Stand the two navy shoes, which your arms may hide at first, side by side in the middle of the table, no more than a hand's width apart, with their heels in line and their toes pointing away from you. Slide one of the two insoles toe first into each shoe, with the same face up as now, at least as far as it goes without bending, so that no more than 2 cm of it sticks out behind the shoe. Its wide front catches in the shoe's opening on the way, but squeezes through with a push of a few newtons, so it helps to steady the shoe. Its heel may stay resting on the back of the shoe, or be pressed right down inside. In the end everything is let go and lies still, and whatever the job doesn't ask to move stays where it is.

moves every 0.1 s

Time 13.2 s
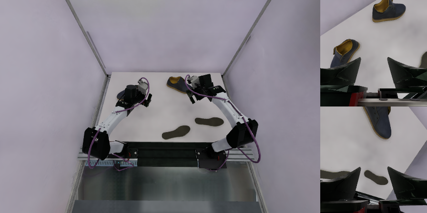C561 R565692382481579558583482552087 L476694384549549573581506442087

R497500505500502501460 L499501503499498499460
R494501510501503503460 L497502506498496499460
R486501523502507506465 L494504515496491497464
R478499535504510510491 L492505522495486495491
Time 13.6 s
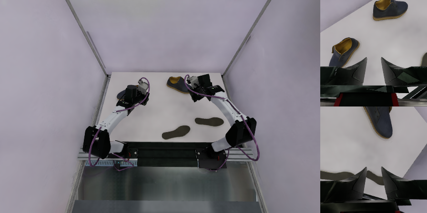C561 R564695384481580557585484551043 L476697384546551572583504444043

R477494535506510510495 L492500523496486494494
R475490540508512511500 L491491528498484493500
R474487542509513512500 L490484533500483491500
R473486545510514513500 L490484535500482491500
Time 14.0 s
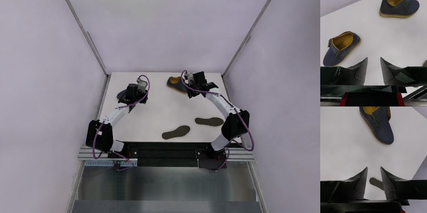C561 R557697393480577560590491542041 L473701389538556574590497456040

R472489548510515513500 L489488535498481491500
R472490547509516514500 L489490535498481491500
R473488547509515513500 L490489534498481491500
R473487548510516514500 L488490534498480491500
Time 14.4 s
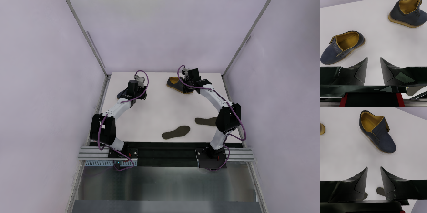C561 R550698405480573565595499530041 L470703398529558576595489472040

R473487547510516514500 L488492533497480492500
R473487545510516514500 L488492532497481492500
R473489546510516514500 L487493532496480492500
R473490547510516514500 L486494532495480492500
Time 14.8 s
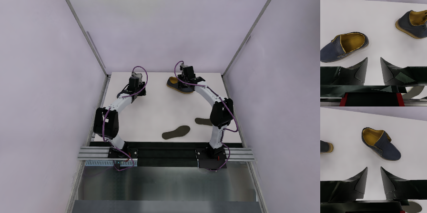C561 R542700417482568571598508518041 L468704405520561577598483489040

R474490545509516513500 L486495530496480492500
R474494545510516513500 L486496530495480492500
R475497543510516512500 L486498528495480493500
R477499541510516512500 L487496528495481493500
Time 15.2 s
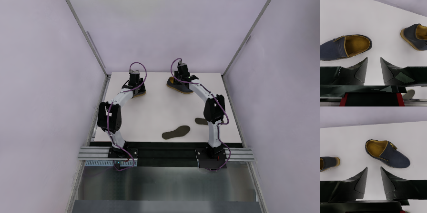C561 R535703428485563576598516505041 L465706413510565575597477507040

R483495532509512509500 L489494521497485495500
R486494528509511508500 L489494517498487495500
R489491525509510507500 L490494515499488496500
R488489526510510507500 L490493516499489496500
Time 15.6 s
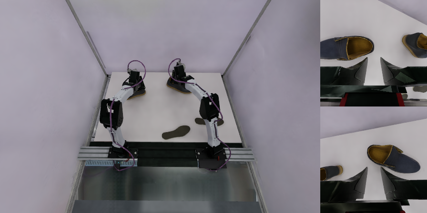C561 R531706435489560579598522497041 L463708417505568573595474518040

R488491523509509506500 L491493516499490497500
R489493519508508505500 L491493514500491497500
R491492517507507505500 L492492513500492498500
R492490516507506505500 L493492512501492498500
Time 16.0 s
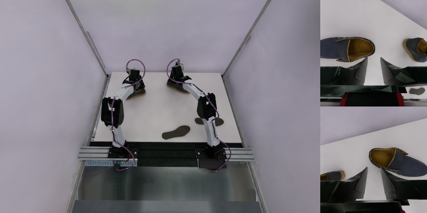C561 R528709438491558581597525493041 L462708419502570571593472524040

R493488516507506505500 L493492513501493498500
R493489516507505504500 L493492512501493498500
R492489515507505504500 L493491512501494498500
R493490511506504503500 L493490511501494499500
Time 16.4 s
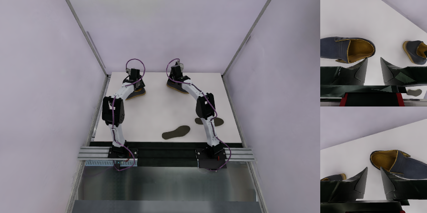C561 R527709441493556583596527490041 L461709421501571570592471528040

R494489509506503502500 L494490509502496499500
R495487507505503502500 L494490508502496500500
R496486508506503502500 L495491507502497500500
R497487507505502502500 L495491507502497500500
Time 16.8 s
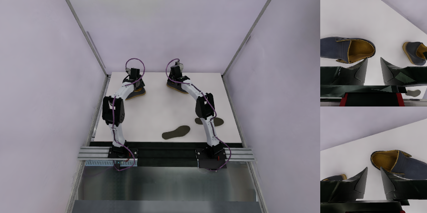C561 R527709441493555583596527490041 L461708421500571570591471530040

R497488507505502502500 L495491507502497500500
R496489506504502502500 L497494505
R497492505503501501500 L498498502
R498496502
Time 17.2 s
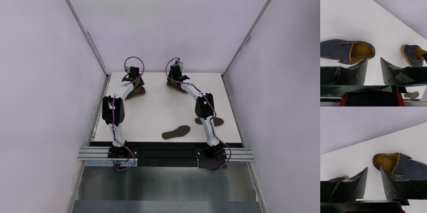C561 R526706443494551586595529489041 L460706423498570572590471532040

L501502499
R502503499
R502503499
R501503499
R501503499
R501503499
R501503499
R501503499
R501503499
R501503499
R500507503500501500500 L501504502
R500510507 L502509504
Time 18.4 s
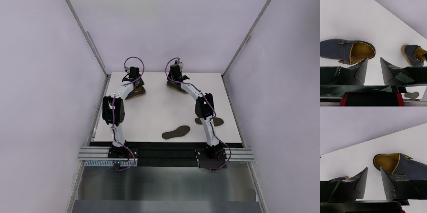C561 R526707443494552585595529489041 L460707423497570571590471532040

R497520516502502500500 L504520509501501500500
R496522523504503500500 L506527513
R496516524505503500500 L506526515502502499500
R497510522505503501500 L506524513
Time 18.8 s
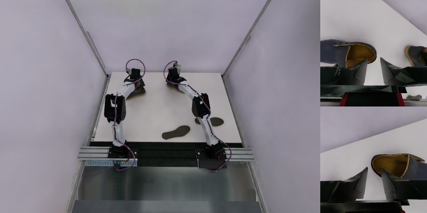C561 R524718447496553585595527487041 L460714426497572570590472532040

R497502519505502502500 L506519511
R498496517506501502500 L506514510503502499500
R498495515505501502500 L506512509503502499500
R499497513504501501500 L506510507503502499500
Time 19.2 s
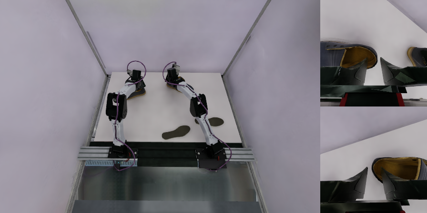C561 R522721451496551586595528488041 L461719428497571570590472532040

R498497512504501501500 L506510506503502499500
R500499509 L506509505
R500501507 L506510504
R500503508 L506512503
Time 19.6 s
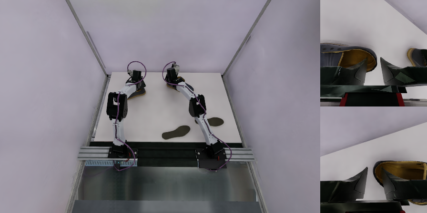C561 R522722453496549587595529488041 L461720430498570571590471532040

R500503506 L506511502
R501503504 L506509501
R501502500 L506506500
R501502500 L506504500
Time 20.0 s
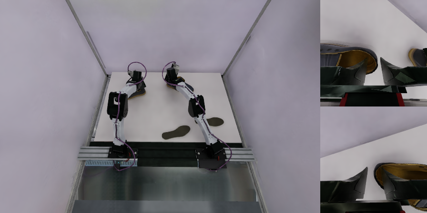C561 R521722455497548588595530488041 L461723430497570571590471532040

R501502499 L506503500
R501502500 L506504499
R501502500 L505504499
R501502499 L503505498
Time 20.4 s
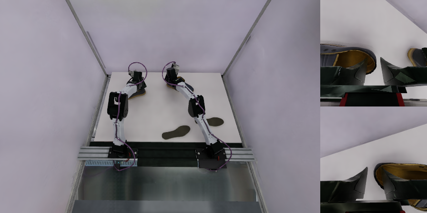C561 R521722455497548588595530488041 L462723430498569572590470531040

L501503499
hold
hold
hold
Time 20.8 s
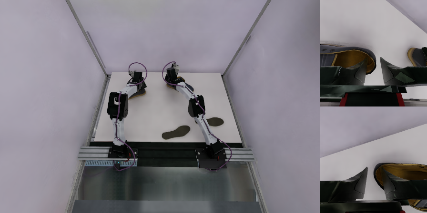C561 R522722455496548588595530488041 L463723430499569572590470530040

hold
hold
hold
R498498499
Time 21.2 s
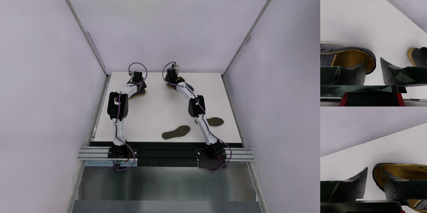C561 R522723455497549587595529488041 L463723430499569572590470530040

R498497499
R499497500
R500498500500500500460 L499500499499500501460
R500498500500500500460 L500500499499500501460
R498497500500500501474 L500500499499500501474
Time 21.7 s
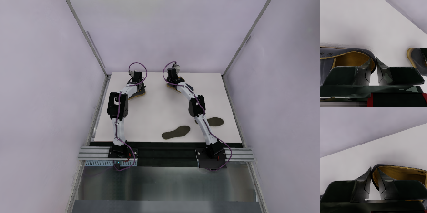C561 R523723456496549587595530488016 L463723431500569572590469529014

R499498499500500499485 L497502498498499502487
R499498499500500499485 L497501498499499502487
R499499499500500499485 L497501498499499502487
R499499499 L497502498
R499499499 L497501498
R500493497 L497495498
R501487494 L497488497
R504470487 L497469495
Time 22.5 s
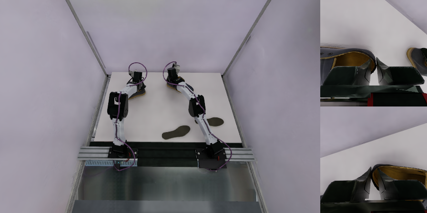C561 R523723455496549587594530487016 L463723430500570572590469530014

R507453480 L497450493
R509436474 L500438490500504501490
R510419474503498500490 L504427490504508500490
R508422485507498502490 L505429497509507498490
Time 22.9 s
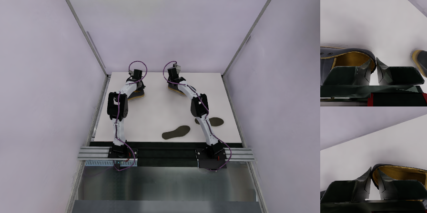C561 R525718446498557582596525485016 L462721424498578563592477532013

R505429496510498504490 L507432504512506496490
R505440495511493504490 L512440501513512495490
R507453487509487504490 L517448495513519494490
R509462480508480503490 L522452487512525493490
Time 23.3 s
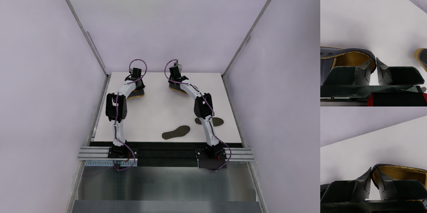C561 R526714439492560579597524491015 L464716421505579562595476522013

R507454482512476506490 L524455482512529493490
R506444489516474508490 L526458483513531492490
R505442491518472509490 L526460484513532492490
R502444491518471509490 L525462484513532492490
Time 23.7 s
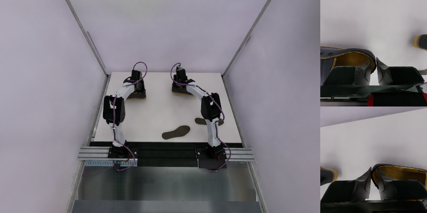C561 R530715429473563573595528511015 L469716411524580555596473498013

R500449488518469509490 L525461485514532491490
R499454485517469508490 L524461483513532491490
R499457483517468508490 L524462481513532491490
R500457483517468508490 L524463480512532491490
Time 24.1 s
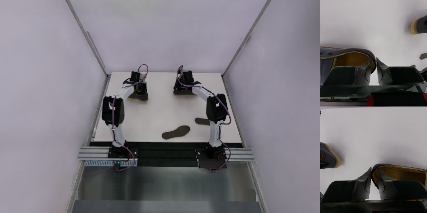C561 R533715420452562562588533534015 L475716405541579546591469472013

R500456482517468508490 L524465477511533491490
R501457481517468508490 L524466475510533490490
R501459479517468508490 L525467474510533490490
R502463475515467507490 L527467473510533490490
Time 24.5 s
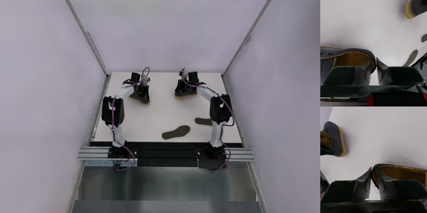C561 R534714413435558549574537556015 L478717396554578532579465450013

R502467473514467507490 L527467473510534489490
R503469471513467507490 L529468473509534489490
R503470469512467507490 L531468473509535488490
R504470469512467508490 L532468475509534488490
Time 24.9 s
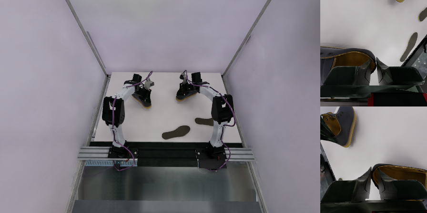C561 R537715404423557528556539573015 L483716387563577514561463430013

R504469470512467509490 L532471477508534487490
R504469473513467510490 L531476476506533487490
R504474473512467510490 L529480474504533487490
R502482480510474509490 L524480481504524488490
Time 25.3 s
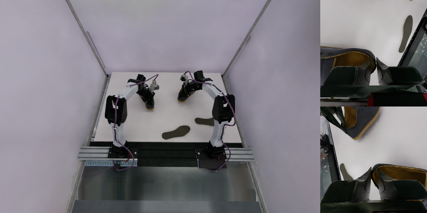C561 R539710396416554509532536588015 L488716379566575495537462415013

R501491478506476509490 L523479482503522488490
R502494478504479509490 L523477484504520487490
R502491480504480509490 L523477486504520487490
R501487488505485510490 L522477490503515487490
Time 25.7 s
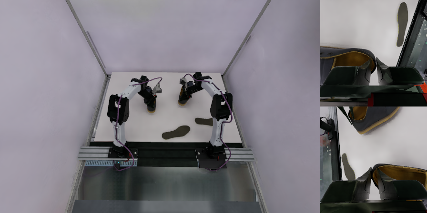C561 R541712389416554492515537592015 L490716374564575482520461410013

R500485490505488510490 L519477494502509487490
R499484492504490511490 L516477499502505487490
R499485493504490511490 L515476502503502488490
R499486494503491511490 L516477503503502488490
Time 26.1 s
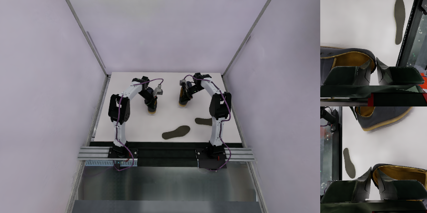C561 R542712386418554483504535594015 L491716372564574478515460409013

R499488494502491511490 L516477504503501488490
R498487493502492511490 L515478504502501488490
R498487496502494511490 L513481502501501490490
R497486498502497510490 L510485500501500492490
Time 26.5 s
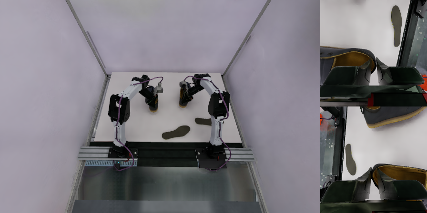C561 R543713383419553476495535593015 L494712373568570479512461409013

R496485501502500510490 L506490498500500495490
R496486504502501510490 L503494498500500497490
R496486505502502510490 L501496499
R495486505501502509490 L500497499
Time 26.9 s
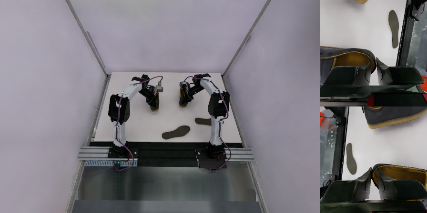C561 R543712382419552475493535594015 L495711373571567479510460409013

R495487505501502509490 L499497499
R495489505501502508490 L499498500
R494492503500501506490 L499498499
R495496501499501504490
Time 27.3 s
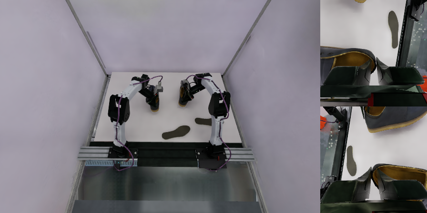C561 R542709384415547477493533594015 L495710373571567479510461408013

R497498500
L499503500
L499504500
R500502499 L499504500
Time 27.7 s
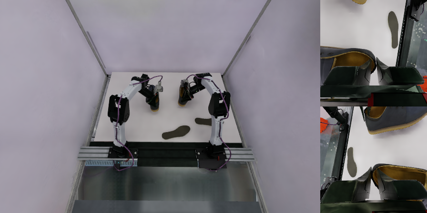C561 R542708384414546477492533594015 L495709373571567480510462408013

R500502499 L499504499
R500502499 L499504500
R500502499 L499503500
R501502499 L500502501
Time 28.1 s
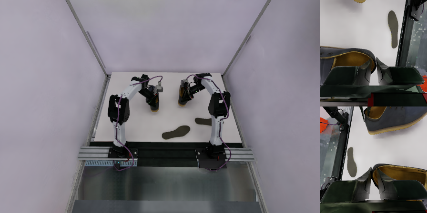C561 R542708384414546477492533594015 L495710373571567479510461408013

R501502500 L500502501
R501502500
R500502499
hold
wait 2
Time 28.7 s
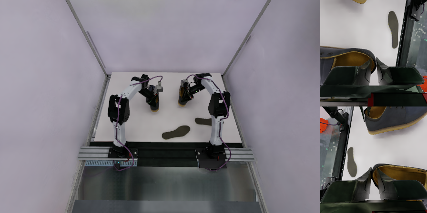C561 R542709384414546477493534594015 L495710373571567480510461408013

L501506499499501501490
L503510498499503501490
L506518497499506502490
L508524495499508502490
L508529496499509502490
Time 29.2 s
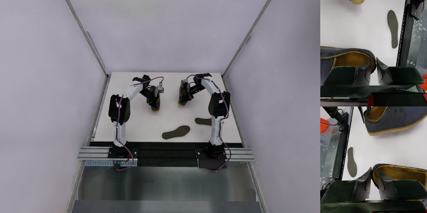C561 R542709383414546477493534594015 L497712372570567477507461408013

L506528497499508503490
L503525499500506502490
L500522501500504502490
L499521501500503502490
